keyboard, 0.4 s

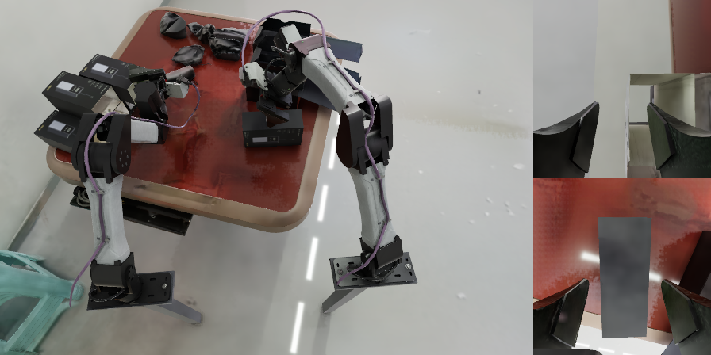R -6 714 614, -62 78 1, -5 -5 100, 87. L -413 711 761, -29 -1 96, -3 100 1, 56. Camera 861, -1 88 48, 100 2 0

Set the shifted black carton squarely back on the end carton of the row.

L> a10 f1 w3
